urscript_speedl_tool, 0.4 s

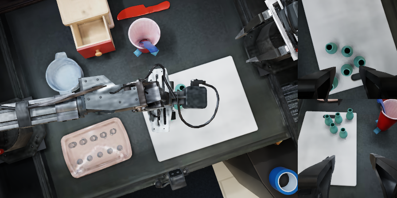R 244 534 178, -70 65 -29, -39 -1 92, 61. L 58 604 45, 37 93 1, 4 0 -100, 42. Camera 753, 0 100 9, 100 0 0

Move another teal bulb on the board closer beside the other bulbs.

halt
